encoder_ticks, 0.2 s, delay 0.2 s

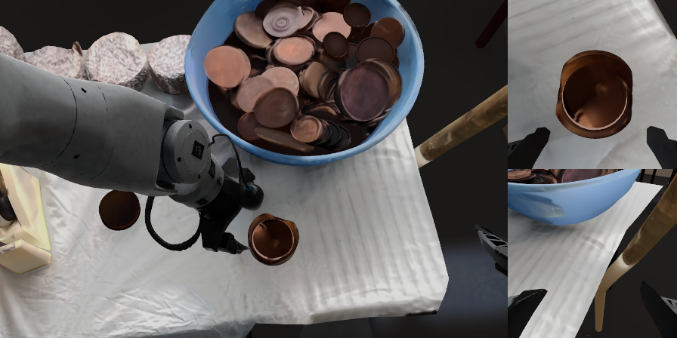R joints -125 -79 152 -121 -1 28 82, 251 -400 161, 73 32 -60, 39 -92 -2, 82. L joints 153 88 -113 -103 -81 -7 -20, 310 -24 80, -15 -39 -91, -94 35 0, 81. Camera 98 -4 812, 39 -5 -92, -13 -99 0
628,1153,3777,677,2032,2367,2979,82,3787,3046,758,877,1123,1971,1815,81

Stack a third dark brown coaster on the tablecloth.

628,1153,3777,677,2032,2367,2979,82,3794,3071,745,898,1140,1964,1795,82
